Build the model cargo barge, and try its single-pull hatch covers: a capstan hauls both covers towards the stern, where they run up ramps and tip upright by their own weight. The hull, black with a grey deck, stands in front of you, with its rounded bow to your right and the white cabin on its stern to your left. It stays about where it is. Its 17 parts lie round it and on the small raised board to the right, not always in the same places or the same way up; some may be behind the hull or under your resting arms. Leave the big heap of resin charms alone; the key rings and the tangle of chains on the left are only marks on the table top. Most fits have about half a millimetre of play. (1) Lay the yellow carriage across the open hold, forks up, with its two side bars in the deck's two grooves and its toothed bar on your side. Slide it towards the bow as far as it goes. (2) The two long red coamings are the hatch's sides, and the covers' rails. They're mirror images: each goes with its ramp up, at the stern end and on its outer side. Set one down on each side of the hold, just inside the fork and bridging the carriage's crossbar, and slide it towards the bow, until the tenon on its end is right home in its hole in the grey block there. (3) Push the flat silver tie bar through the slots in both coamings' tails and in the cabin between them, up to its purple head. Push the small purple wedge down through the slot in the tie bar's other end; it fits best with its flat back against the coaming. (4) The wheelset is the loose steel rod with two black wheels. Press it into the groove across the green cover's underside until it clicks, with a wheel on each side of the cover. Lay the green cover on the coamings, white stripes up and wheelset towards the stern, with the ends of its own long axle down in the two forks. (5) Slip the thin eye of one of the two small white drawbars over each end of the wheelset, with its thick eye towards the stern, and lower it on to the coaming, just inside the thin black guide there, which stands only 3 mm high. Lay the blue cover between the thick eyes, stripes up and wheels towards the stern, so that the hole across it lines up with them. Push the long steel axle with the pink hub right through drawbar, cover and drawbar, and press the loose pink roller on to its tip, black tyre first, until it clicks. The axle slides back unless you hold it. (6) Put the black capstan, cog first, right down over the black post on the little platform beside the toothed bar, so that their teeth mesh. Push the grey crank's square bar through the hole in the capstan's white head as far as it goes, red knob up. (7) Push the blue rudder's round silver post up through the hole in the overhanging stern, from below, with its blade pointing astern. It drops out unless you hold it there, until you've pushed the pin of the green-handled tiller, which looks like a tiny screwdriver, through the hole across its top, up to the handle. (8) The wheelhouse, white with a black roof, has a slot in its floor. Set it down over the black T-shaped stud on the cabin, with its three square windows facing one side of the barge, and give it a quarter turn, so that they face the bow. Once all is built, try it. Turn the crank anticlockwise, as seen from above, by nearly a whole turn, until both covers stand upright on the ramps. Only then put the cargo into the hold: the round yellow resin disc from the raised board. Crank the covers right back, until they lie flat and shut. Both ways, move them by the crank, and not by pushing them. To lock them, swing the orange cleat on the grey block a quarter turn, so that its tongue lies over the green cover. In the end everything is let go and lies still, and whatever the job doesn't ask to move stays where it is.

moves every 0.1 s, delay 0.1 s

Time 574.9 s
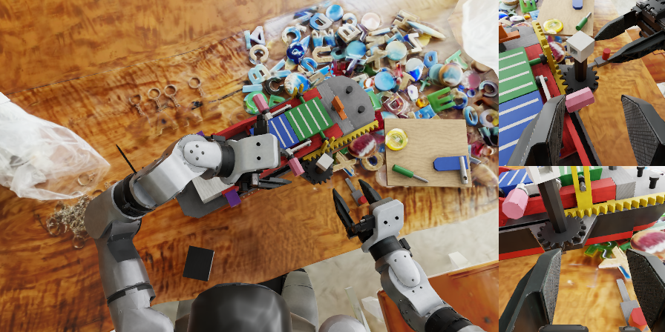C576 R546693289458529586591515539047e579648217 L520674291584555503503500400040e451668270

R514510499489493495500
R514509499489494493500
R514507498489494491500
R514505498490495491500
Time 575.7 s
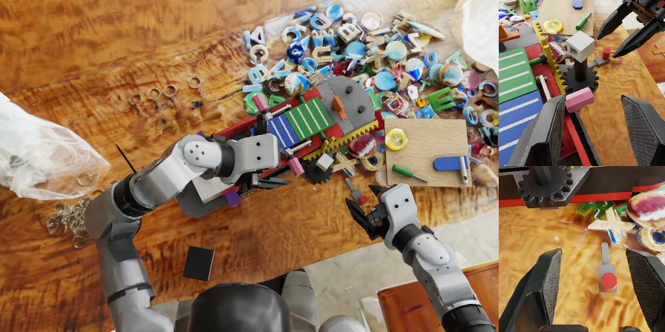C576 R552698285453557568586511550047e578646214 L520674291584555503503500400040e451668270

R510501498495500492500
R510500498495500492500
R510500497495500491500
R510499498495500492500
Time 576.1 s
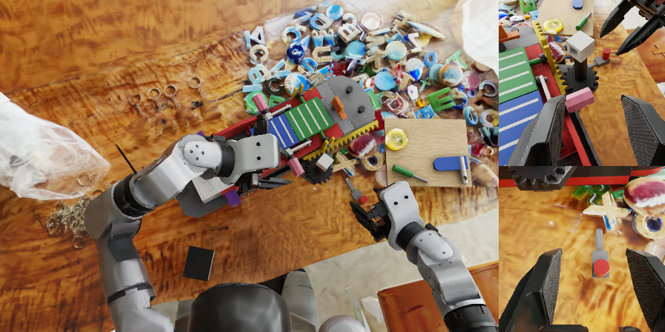C576 R554699284457565563586507551047e577645214 L520674291584555503503500400040e451668270

R509499499496500493500
R508500500497501494500
R507501500497501494500
R506502500498501494500
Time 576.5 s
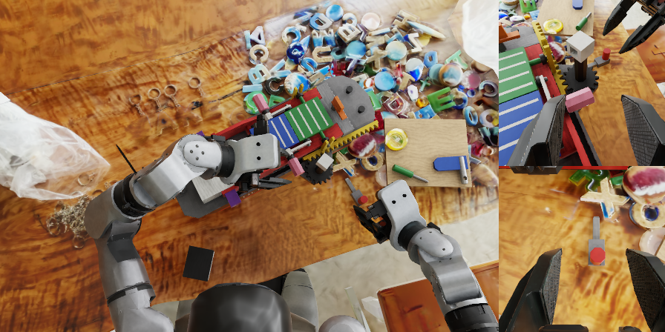C576 R556700282461571558586504552047e577645214 L520674291584555503503500400040e451668270

R505502500497500494500
R505501501498500495500
R505502502499501497500
R505502504
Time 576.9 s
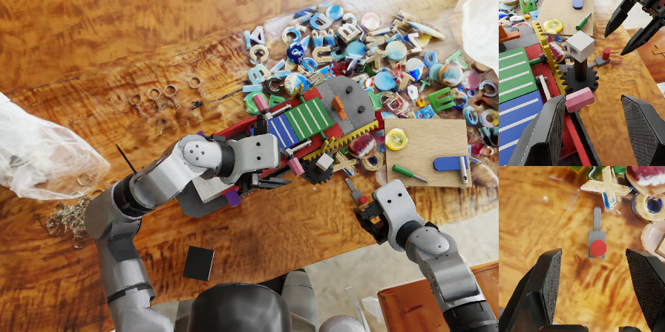C576 R556701281464575555585502553047e578645215 L520674291584555503503500400040e451668270

R504503504500502498500
R503504503
R504504503
R503503503
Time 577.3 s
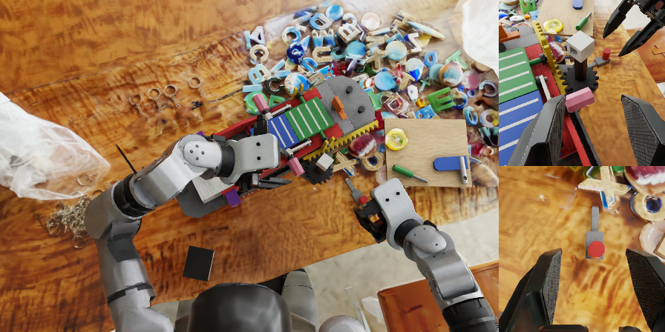C576 R556702282465576555585500552047e578646216 L520674291584555503503500400040e451668270

R503502502
R504501502
R504500502
R504500502
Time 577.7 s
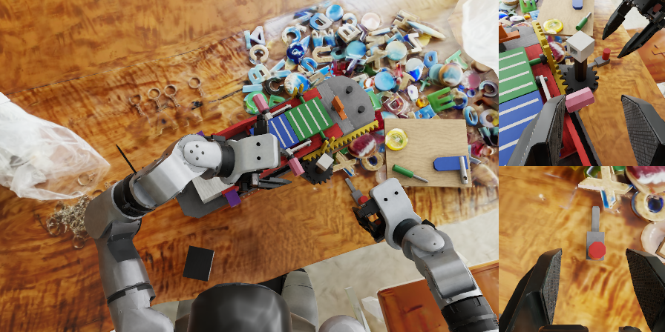C576 R556703282466576555585501552047e578646216 L520674291584555503503500400040e451668270

R504500502
R504500502
R504500502
R504500502
R502500501
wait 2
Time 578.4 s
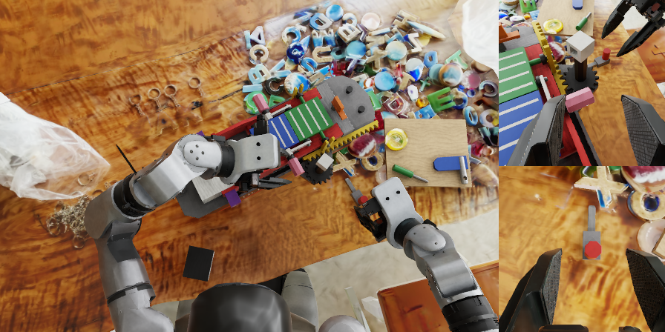C576 R557703283466576556586500551047e578646216 L520674291584555503503500400040e451668270

hold
R500502501500500500488
R500505502500501500488
R499508503500501500493
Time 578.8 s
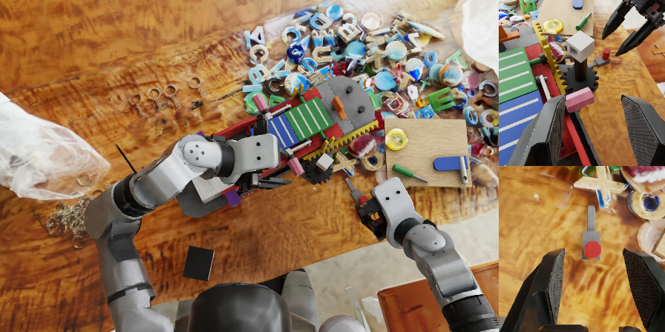C576 R556703283466576556586500551036e578646217 L520674291584555503503500400040e451668270

R500508503
R500508503
R500507503
R500505502
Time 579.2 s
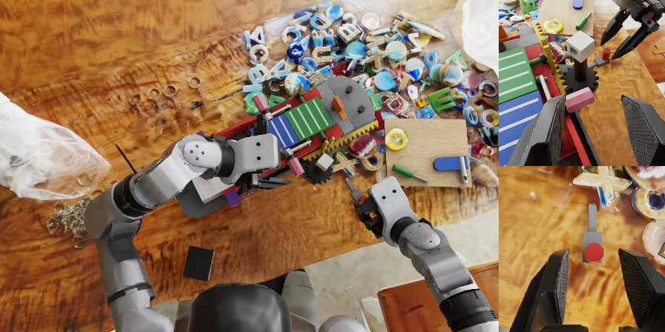C576 R556706284467576556586501551036e579647219 L520674291584555503503500400040e451668270

R500504502500501499500
R500504503
R499505503
R500506502
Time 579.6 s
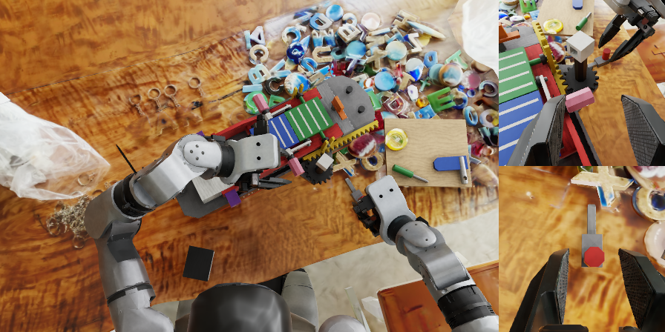C576 R556708285467576556586500551036e580648220 L520674291584555503503500400040e451668270

R500505502
R500504502
R500504502
R500504502
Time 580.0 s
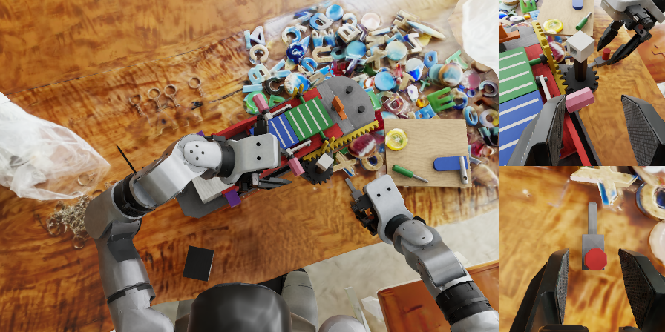C576 R555710285467576556586500550036e580648221 L520674291584555503503500400040e451668270

R500504502
R500504502
R500504502
R499504502
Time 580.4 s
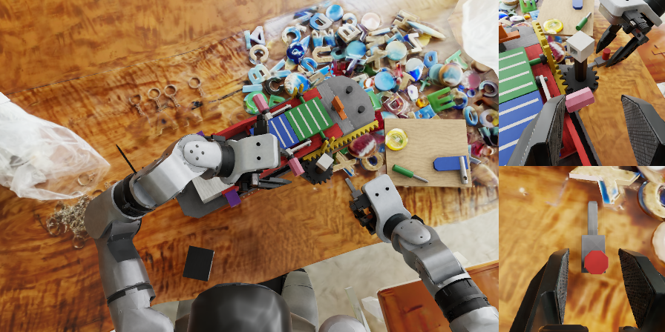C576 R555711285467576556586500550036e580649222 L520674291584555503503500400040e451668270

R500502502
R500502502
R500502502
R500502501
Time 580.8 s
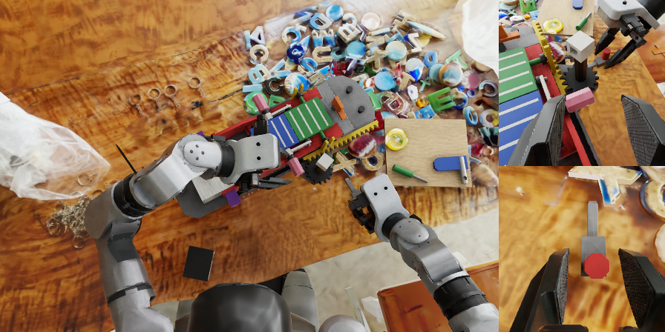C576 R555712286467576556587500550036e580650223 L520674291584555503503500400040e451668270

hold
hold
hold
R500499501500500500464
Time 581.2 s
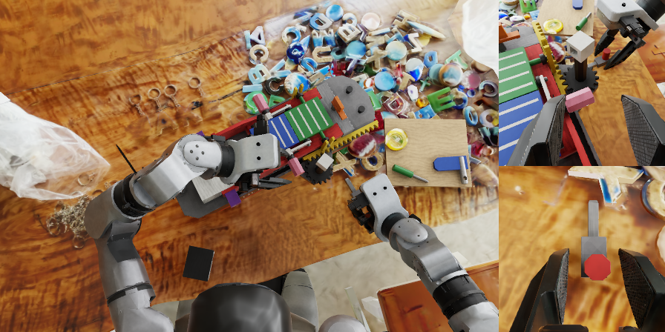C576 R555713286468576556586500550036e581650224 L520674291584555503503500400040e451668270

R500499501500501500464
R500499500500500500479
R500499500500500500483
R499499500500500500483
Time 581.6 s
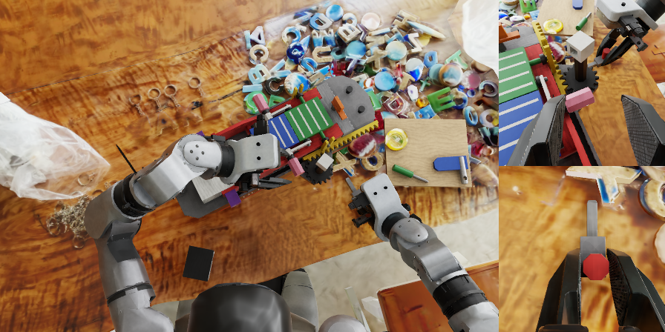C576 R555713286468576556587500550018e581650223 L520674291584555503503500400040e451668270

R499499500500500500483
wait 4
R499496500
R500492500
R499487501
R498483501
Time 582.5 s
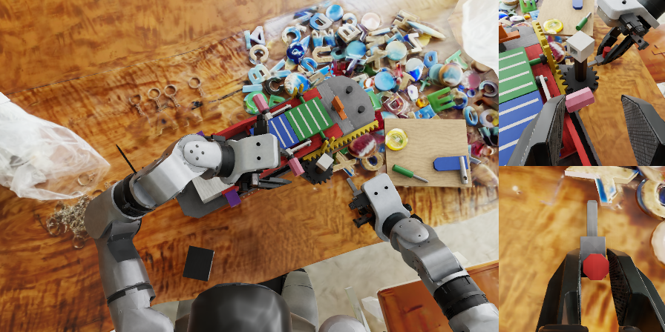C576 R556711286469577556587499549018e580649223 L520674291584555503503500400040e451668270

R497482500501498501490
R498485500
R497485500500497501490
R495484501500496501490
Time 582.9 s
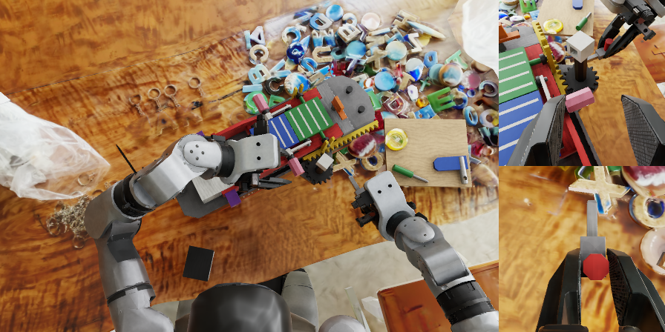C576 R555706286467576556586499551018e580648221 L520674291584555503503500400040e451668270

R496481501500496500490
R497481501501496500490
R497481501501496500490
R497482501501496500490
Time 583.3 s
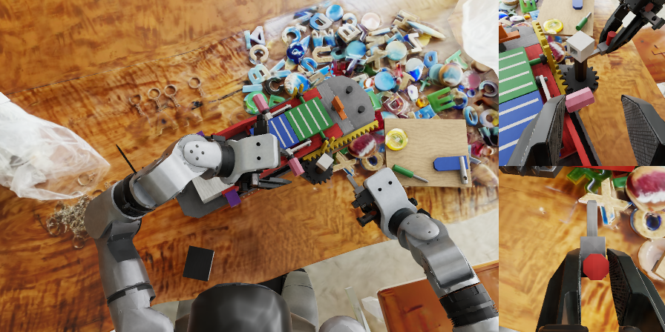C576 R553700286465576554583499556018e579647220 L520674291584555503503500400040e451668270

R498487501
R498487501500497500490
R498485501500497500490
R497481502501496500490
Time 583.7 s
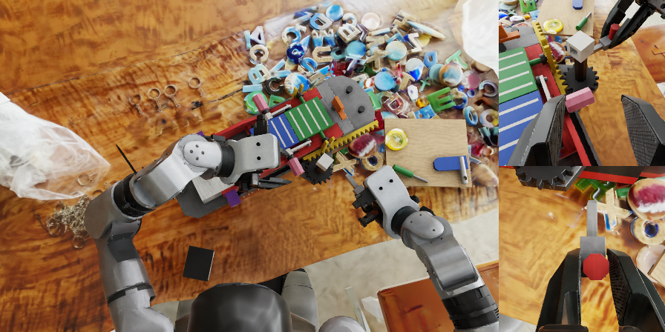C576 R552695285462577552581499559018e579647220 L520674291584555503503500400040e451668270

R496481501501495501490
R496482501501494500490
R496482501501495500490
R496481502501495500490
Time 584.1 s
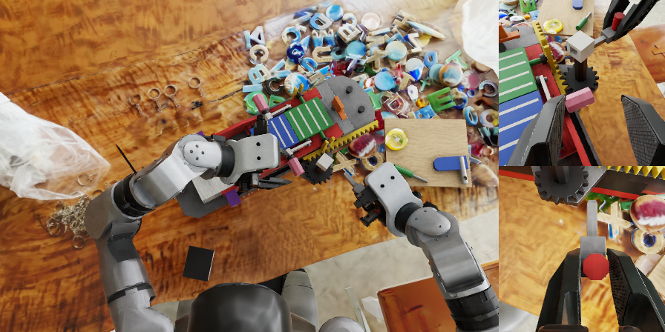C576 R550690285459576549576500564018e579647221 L520674291584555503503500400040e451668270

R497484502501496500490
R498484502501496500490
R497483501501495500490
R497481501501495500490
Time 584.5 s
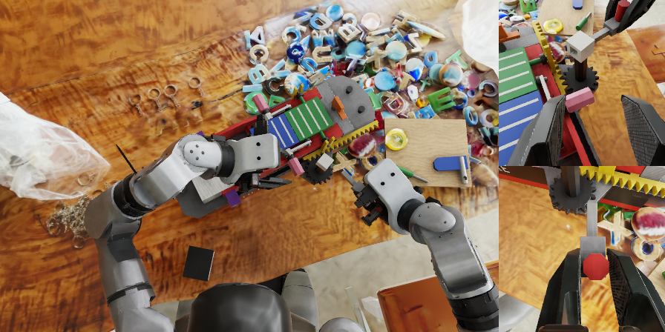C576 R549684285456576547573500569018e580648223 L520674291584555503503500400040e451668270

R497481501501495500490
R497481501501495500490
R497481501501495500490
R498486502501497500490
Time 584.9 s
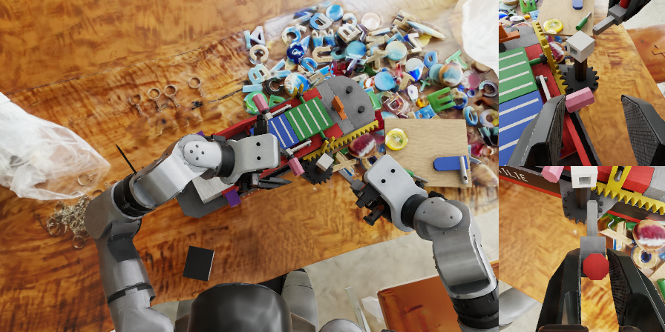C576 R547679285452576543567500574018e580648225 L520674291584555503503500400040e451668270

R498491501501496500490
R497494501501495500490
R498497502501496500490
R498499503
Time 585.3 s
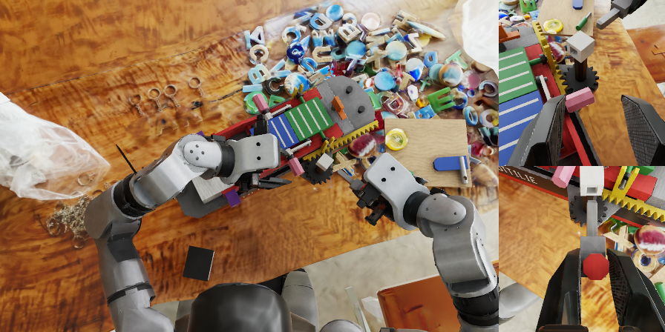C576 R546677284450577541564500577018e580648227 L520674291584555503503500400040e451668270

R500501502
R500503502
R499505501
R499503501
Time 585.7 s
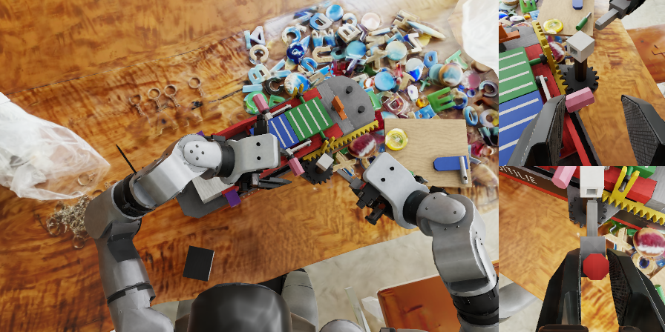C576 R546678285451577541563499577018e580648227 L520674291584555503503500400040e451668270

R499502500
R500501501
hold
hold
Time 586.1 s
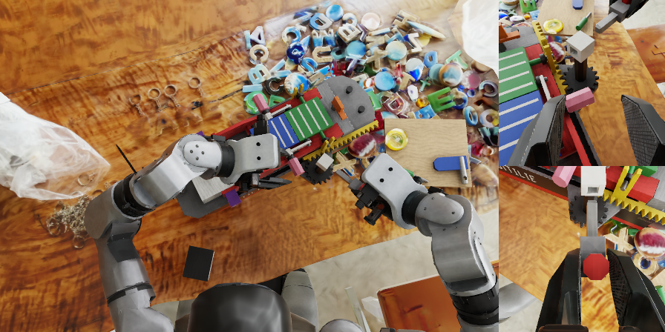C576 R546678285450576541563499578018e580648226 L520674291584555503503500400040e451668270

hold
hold
R499501502
R498502503501500501490
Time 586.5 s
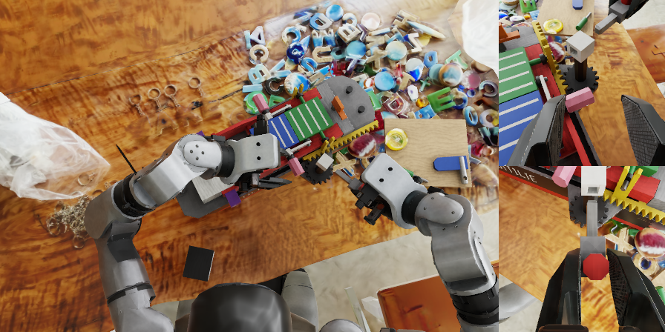C576 R546678285450576541563499578018e580648226 L520674291584555503503500400040e451668270

R497503503
R497503502501500502490
R497503502
R497503502
